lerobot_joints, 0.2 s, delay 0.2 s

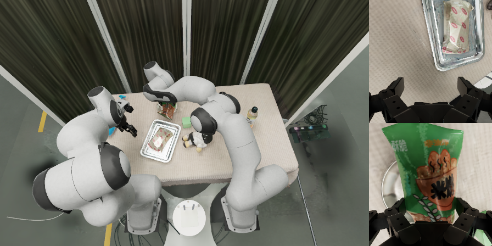R joints 26 55 15 -69 -20 110 12, 589 134 50, -10 -21 -97, -21 -95 23, 78. L joints 3 -20 16 -158 -4 129 4, 328 327 173, -11 -18 -98, -48 -85 21, 85. Camera -160 25 1168, 48 0 -88, -2 -100 -1
{"right_j1.pos": 25.6, "right_j2.pos": 55.3, "right_j3.pos": 14.6, "right_j4.pos": -69.3, "right_j5.pos": -19.6, "right_j6.pos": 110.3, "right_j7.pos": 12.0, "right_grip.pos": 92, "left_j1.pos": 3.0, "left_j2.pos": -20.1, "left_j3.pos": 15.5, "left_j4.pos": -157.9, "left_j5.pos": -4.0, "left_j6.pos": 129.5, "left_j7.pos": 4.3, "left_grip.pos": 100}

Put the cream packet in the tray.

{"right_j1.pos": 26.7, "right_j2.pos": 56.6, "right_j3.pos": 13.5, "right_j4.pos": -68.5, "right_j5.pos": -21.7, "right_j6.pos": 113.1, "right_j7.pos": 12.2, "right_grip.pos": 92, "left_j1.pos": 2.9, "left_j2.pos": -20.1, "left_j3.pos": 15.6, "left_j4.pos": -157.9, "left_j5.pos": -4.0, "left_j6.pos": 129.5, "left_j7.pos": 4.3, "left_grip.pos": 100}
